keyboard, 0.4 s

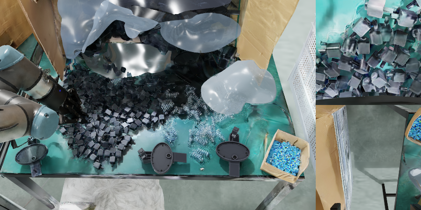R 553 431 351, 3 88 47, -100 0 6, 88. L -284 774 489, 42 91 -2, 4 0 100, 16. Camera 842, -4 82 57, 100 5 0

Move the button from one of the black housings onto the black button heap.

L> f4 z15
